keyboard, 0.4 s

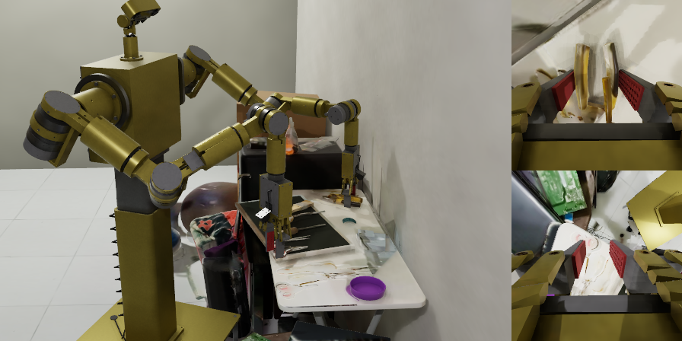R 50 749 1442, 0 100 0, -56 0 83, 35. L 338 848 2009, 4 100 7, -39 8 -92, 58. Camera 864, 0 34 94, 100 0 0

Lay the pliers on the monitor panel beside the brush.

R> z2 L> a1 r5 x40
